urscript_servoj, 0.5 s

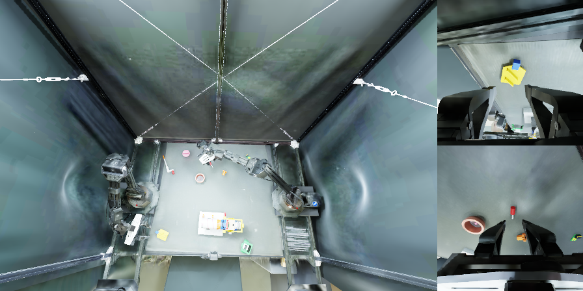R joints -28 51 -47 2 87 26, 245 36 63, -6 -2 -100, 61 -79 -2, 37. L joints -97 -22 62 39 51 67, -201 378 87, -15 -47 -87, 98 -19 -6, 38. Camera -196 16 1252, 43 -2 -90, 1 -100 3
servoj([-0.4872, 0.8953, -0.8154, 0.0436, 1.5109, 0.4482]) # right
rq_move(105) # right
servoj([-1.6959, -0.3820, 1.0833, 0.6726, 0.8857, 1.1619]) # left
rq_move(102) # left

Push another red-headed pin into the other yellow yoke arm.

servoj([-0.4826, 0.9098, -0.8394, 0.0145, 1.4840, 0.4870]) # right
rq_move(102) # right
servoj([-1.7351, -0.3888, 1.1658, 0.7143, 0.8278, 1.2208]) # left
rq_move(99) # left
